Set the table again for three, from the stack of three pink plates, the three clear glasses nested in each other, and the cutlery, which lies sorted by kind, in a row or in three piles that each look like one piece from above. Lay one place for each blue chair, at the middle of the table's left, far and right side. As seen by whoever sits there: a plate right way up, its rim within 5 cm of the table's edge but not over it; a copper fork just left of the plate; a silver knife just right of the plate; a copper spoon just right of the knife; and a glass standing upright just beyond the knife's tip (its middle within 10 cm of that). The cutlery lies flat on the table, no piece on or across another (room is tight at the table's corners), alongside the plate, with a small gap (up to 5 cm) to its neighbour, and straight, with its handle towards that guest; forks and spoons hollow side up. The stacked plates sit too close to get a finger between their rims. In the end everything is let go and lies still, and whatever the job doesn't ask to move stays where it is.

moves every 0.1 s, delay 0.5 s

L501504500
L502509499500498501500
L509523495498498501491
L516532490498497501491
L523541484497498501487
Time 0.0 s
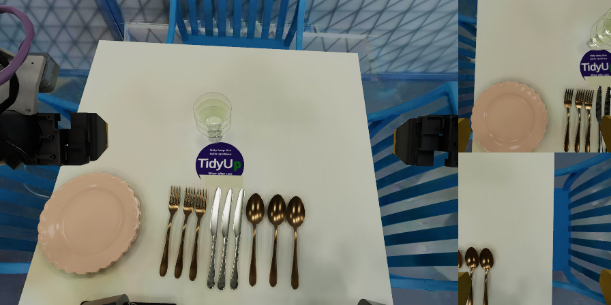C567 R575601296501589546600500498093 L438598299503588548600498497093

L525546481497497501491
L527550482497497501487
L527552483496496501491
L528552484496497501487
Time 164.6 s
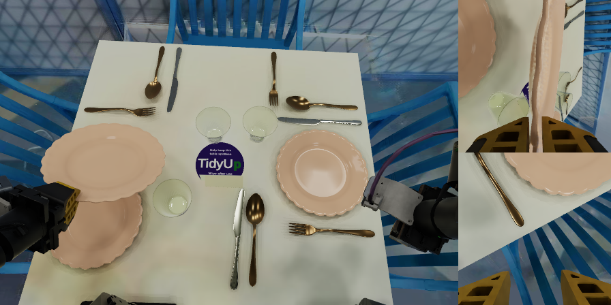C567 R578640274505599516547484586034 L433626286528568568524426563005

L541473595522508496496
L544475594522509495496
L545483591522509495496
L546490588521509494496
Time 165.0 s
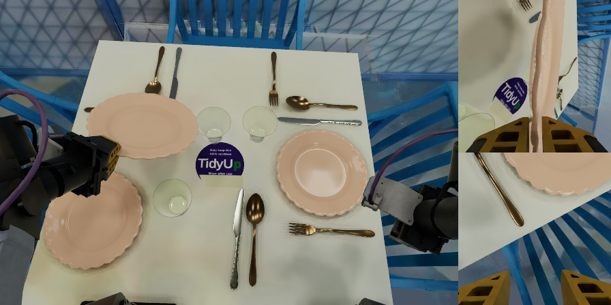C567 R578640274505599516547484586034 L447630308537568564528427562005

L545497584520509493496
L544501582520509493496
L539504572520508493496
L535507564520508493496
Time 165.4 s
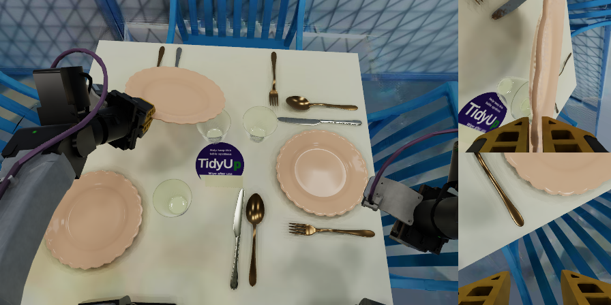C567 R578640274505599516547484586034 L460635331543566561534425557005

L527509547518506493496
L522510536517505493496
L517507524515504493496
L515510514511503493496
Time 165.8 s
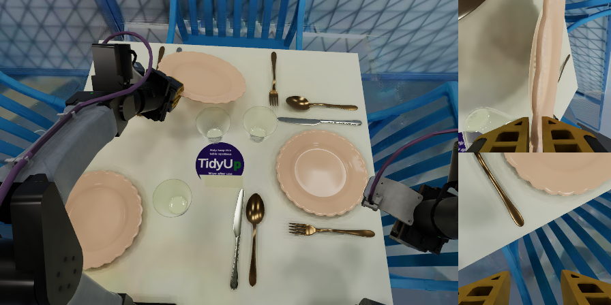C567 R578640274505599516547484586034 L471647351549565558538424553005

L513506509508503493496
L513503506506503494496
L513501505505503494496
L513501505505503494496
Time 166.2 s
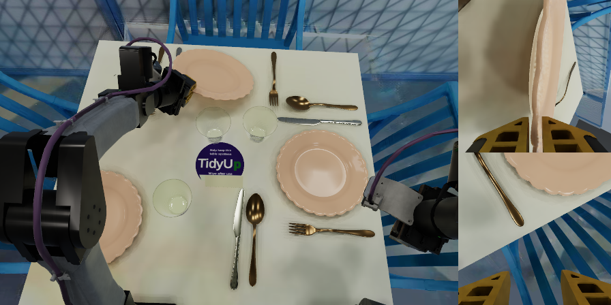C567 R578640274505599516547484586034 L475658360551562560539422548005

L513501505505503494496
L513501505505503494496
L512500504505503495496
L510498503504503496496
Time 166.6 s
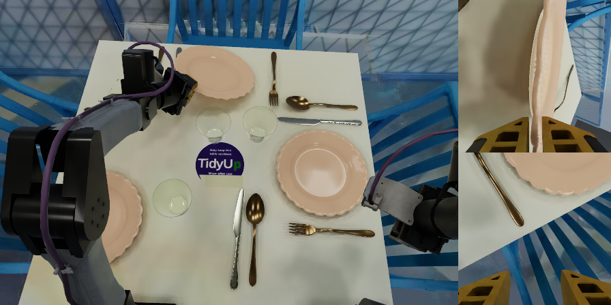C567 R578640274505599516547484586034 L475660362552559562539419545005

L507496502504503497496
L505494502503502498496
L502493503503501499496
L501493503503501499496
